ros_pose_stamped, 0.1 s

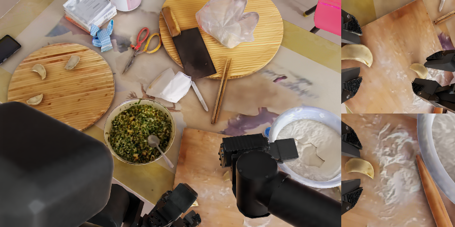R 330 -253 56, 4 -8 -100, -92 -38 0, 39. L 212 -143 54, 50 -27 -82, -47 -88 0, 41. Camera 52 -149 995, 40 11 -91, 28 -96 0
right_pose: {position: {x: 0.3304, y: -0.2528, z: 0.0558}, orientation: {x: 0.831, y: -0.555, z: 0.037, w: 0.022}}
right_gripper: {position: 0.0392}
left_pose: {position: {x: 0.2117, y: -0.1433, z: 0.0537}, orientation: {x: 0.927, y: -0.230, z: 0.288, w: 0.074}}
left_gripper: {position: 0.0412}

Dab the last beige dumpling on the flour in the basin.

right_pose: {position: {x: 0.3296, y: -0.2531, z: 0.0497}, orientation: {x: 0.833, y: -0.552, z: 0.037, w: 0.022}}
right_gripper: {position: 0.0346}
left_pose: {position: {x: 0.2130, y: -0.1428, z: 0.0485}, orientation: {x: 0.927, y: -0.230, z: 0.289, w: 0.074}}
left_gripper: {position: 0.0362}
